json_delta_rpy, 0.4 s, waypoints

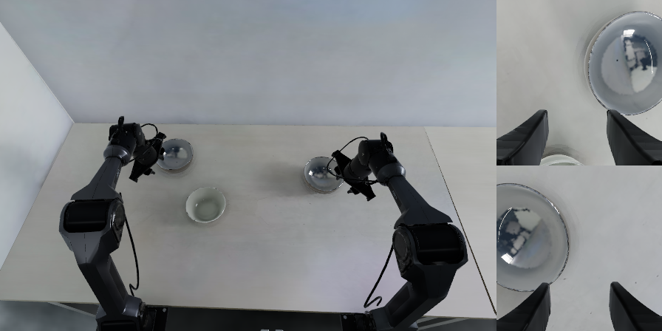R 380 -271 153, 18 3 -98, -82 -54 -17, 44. L 440 321 157, 26 -2 -97, 86 -44 24, 45. Camera -88 4 936, 56 2 -83, 2 -100 -1

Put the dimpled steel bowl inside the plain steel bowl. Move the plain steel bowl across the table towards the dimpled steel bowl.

{"right": {"position": {"x": 22.7, "y": 5.0, "z": -5.0}, "rotation": {"roll": 1.6, "pitch": 4.2, "yaw": -9.4}, "grip": 0.39}, "left": {"position": {"x": 32.9, "y": 1.2, "z": -9.9}, "rotation": {"roll": -3.4, "pitch": 3.7, "yaw": 10.3}, "grip": 0.38}}
